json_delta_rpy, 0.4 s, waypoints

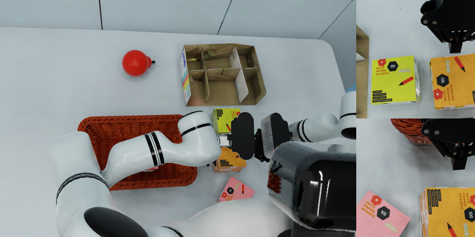R 259 -148 91, 11 30 -95, 99 -4 10, 0. L 259 -40 96, 19 -33 -92, -98 3 -21, 0. Camera 3 205 928, 39 -17 -91, -9 -98 15

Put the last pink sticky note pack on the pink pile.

{"right": {"position": {"x": 4.6, "y": 110.7, "z": 39.8}, "rotation": {"roll": 0.0, "pitch": -0.5, "yaw": 1.1}}, "left": {"position": {"x": 7.0, "y": 118.6, "z": 35.5}, "rotation": {"roll": 0.8, "pitch": 1.3, "yaw": 0.5}}}
